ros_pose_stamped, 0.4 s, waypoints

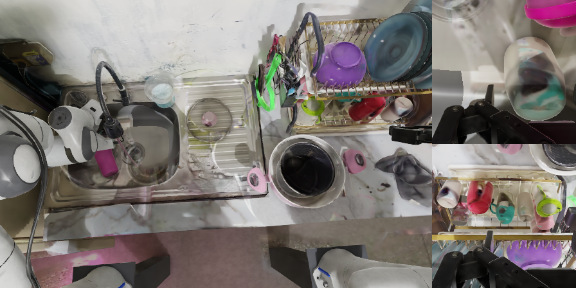R 347 -447 541, 47 -1 -89, 1 100 0, 87. L 597 450 66, 28 2 -96, -8 100 0, 88. Camera 164 9 1101, 30 -2 -95, -7 -100 0
right_pose: {position: {x: 0.3471, y: -0.4469, z: 0.5407}, orientation: {x: 0.002, y: 0.971, z: -0.003, w: 0.240}}
right_gripper: {position: 0.0874}
left_pose: {position: {x: 0.5967, y: 0.4496, z: 0.0658}, orientation: {x: -0.041, y: 0.989, z: 0.005, w: 0.141}}
left_gripper: {position: 0.0876}

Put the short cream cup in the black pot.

left_pose: {position: {x: 0.5964, y: 0.4512, z: 0.0656}, orientation: {x: -0.039, y: 0.989, z: 0.009, w: 0.140}}
left_gripper: {position: 0.0340}
